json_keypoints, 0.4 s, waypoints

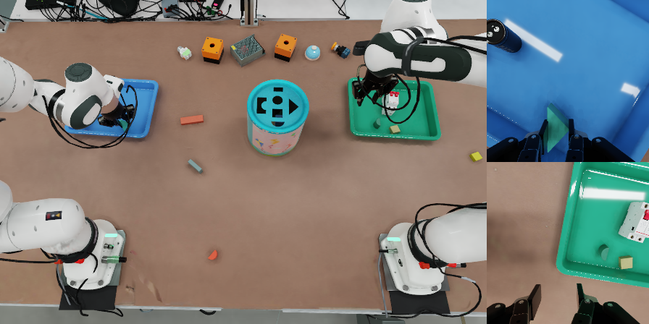R 447 -387 179, -17 -4 -98, 14 -99 2, 47. L 441 491 35, 10 5 -99, 45 -90 0, 27. Camera -98 3 1024, 36 2 -93, 1 -100 -2
{"right": {"points": [466.6, -382.1, 297.4, 441.9, -354.0, 178.5, 451.1, -420.7, 179.9]}, "left": {"points": [429.6, 485.2, 153.8, 451.9, 470.3, 34.5, 430.8, 512.4, 34.6]}}

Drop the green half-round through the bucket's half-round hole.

{"right": {"points": [451.0, -458.5, 249.7, 446.8, -424.3, 129.9, 447.7, -492.0, 129.7]}, "left": {"points": [434.0, 485.1, 168.9, 450.2, 482.2, 49.6, 441.3, 500.2, 49.7]}}
